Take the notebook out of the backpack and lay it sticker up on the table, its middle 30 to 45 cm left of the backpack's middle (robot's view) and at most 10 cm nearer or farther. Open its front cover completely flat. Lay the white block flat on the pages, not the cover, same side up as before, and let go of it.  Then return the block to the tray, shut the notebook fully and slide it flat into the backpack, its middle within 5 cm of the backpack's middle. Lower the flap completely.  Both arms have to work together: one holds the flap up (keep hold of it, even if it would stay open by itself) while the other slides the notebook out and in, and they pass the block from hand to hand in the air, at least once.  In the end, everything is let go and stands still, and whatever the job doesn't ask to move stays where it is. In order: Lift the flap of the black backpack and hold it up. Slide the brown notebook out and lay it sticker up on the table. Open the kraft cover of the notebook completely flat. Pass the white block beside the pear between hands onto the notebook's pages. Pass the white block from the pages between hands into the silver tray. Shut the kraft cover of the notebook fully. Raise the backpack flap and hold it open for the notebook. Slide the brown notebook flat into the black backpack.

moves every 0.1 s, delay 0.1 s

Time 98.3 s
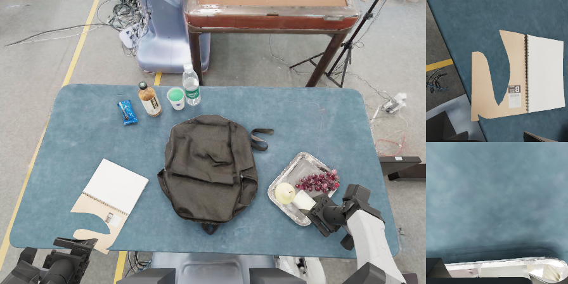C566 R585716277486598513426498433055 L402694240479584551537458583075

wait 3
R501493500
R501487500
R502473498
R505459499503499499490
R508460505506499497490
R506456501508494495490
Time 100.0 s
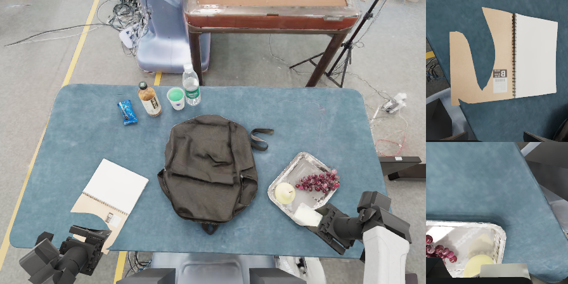C566 R577692262481598506442493418055 L414692247487588545535462585075

R461479508506485498490 L529491520491488494500
R471481506505489499490 L518492516494488496500
R473484509505492499490 L518492516494487496500
R470486514505493499490 L522492517492488496500
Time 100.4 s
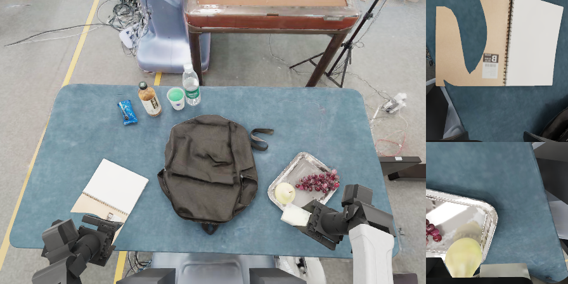C566 R566690263481598503456494411055 L424690252492593537528467590075

R462486518505492499490 L530490522492490494500
R473486515505496499490 L520492518494490496500
R473487516505497500490 L521492518494490496500
R470489518504496500490 L526492519493490496500
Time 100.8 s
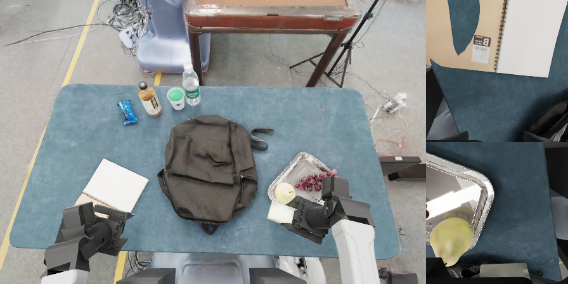C566 R555689266481598501464494407055 L433688258497596528522473594075

R462489521505494500490 L532491523493491495500
R473491519504496500490 L523493518495491496500
R473493518503496500490 L523493518495491496500
R469493519503495501490 L528492518493491495500
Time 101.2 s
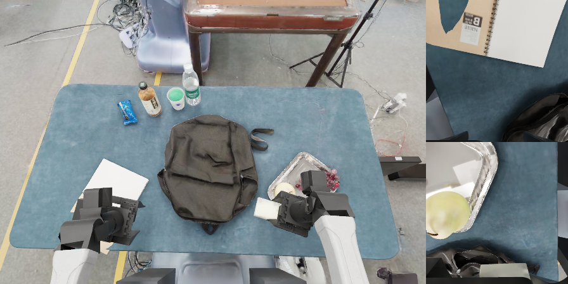C566 R545688269481598501472496404055 L441686264500598522517478596075

R461493521503493501490 L535491523492492493500
R472493518503496501490 L527493518494493495500
R471492518503496501490 L528493518494493494500
R468492519503495501490 L533491517493493493500
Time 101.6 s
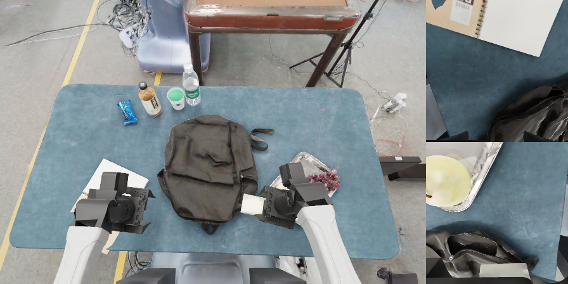C566 R534688273481598500480496402055 L449684270504599515511485598075

R460492521503493501490 L540490522492493491500
R470493516502495501490 L531493516494494493500
R471493516502496500490 L531494516494493493500
R467493517502495500490 L533493515493493493500
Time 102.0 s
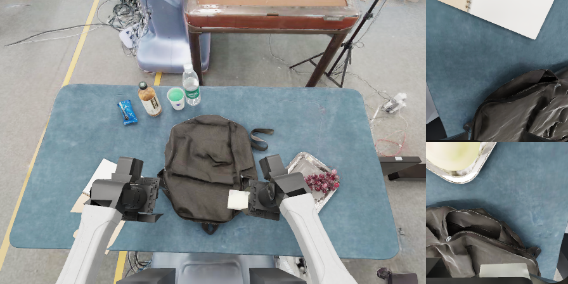C566 R522687277481598499488496401055 L460681277510599508504492600075

R460494518502493501490 L539493520492494491500
R471495513501495501490 L531496514493495493500
R472495512501495500490 L528499510494496494500
R468493515501494501490 L527500506495496496500
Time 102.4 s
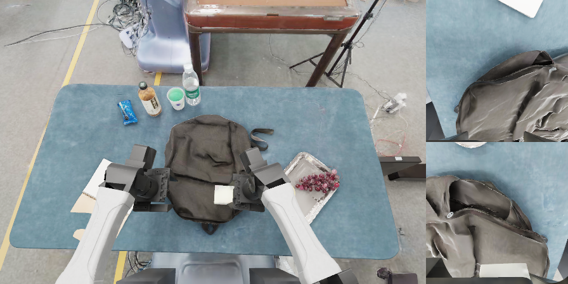C566 R511687281481598497496496400055 L469680283517599503500497600075

R459493517502492501490 L531502506495497496500
R469495513502494501490 L524503503496497497500
R484496508501497501490 L524506501496497498500
R496495505 L526508501497498499500
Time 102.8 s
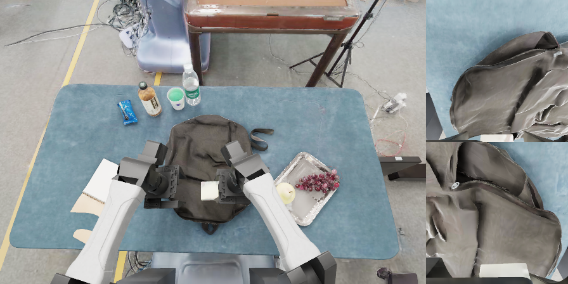C566 R501687285481598497504498400055 L475681284520598500499500600075

R499495504 L522507502
R499495504 L521508502
R499496504 L519507502
R499496503 L520507502
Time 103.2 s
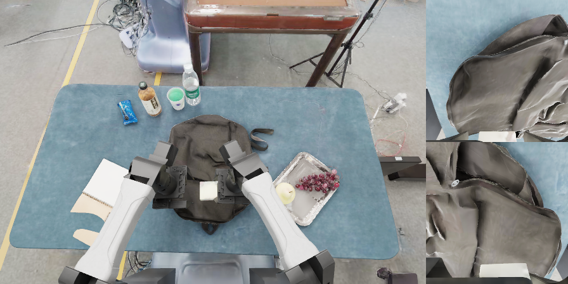C566 R500686285481598497504498400055 L482683285520598499498501600075

R500498502 L515506501
L513506502
L512506502
L513506502
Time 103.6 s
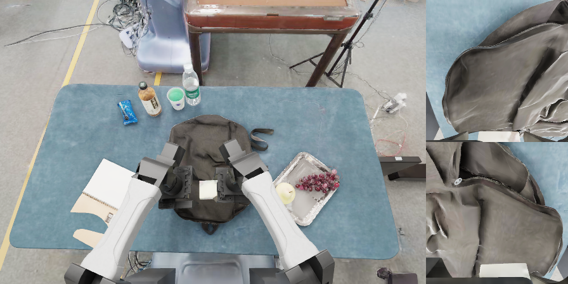C566 R500686285481598497504498400055 L485684285520598499498501600075

L513506501
L513507501
L513506501
L511505501
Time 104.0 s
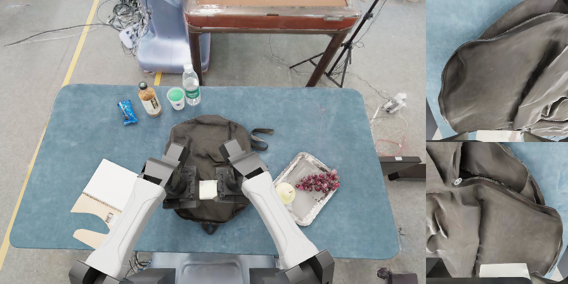C566 R500686285481598497504498400055 L488685285520598499498502600075

L507503501
L505503502
L505503502
L505503502
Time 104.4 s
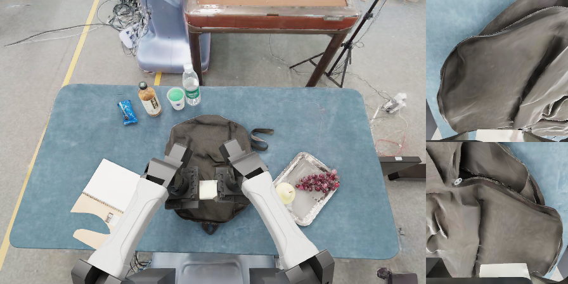C566 R500686285481598497504498400055 L489686285520598499497502600075

L504502502
L503502501
L502501500
hold
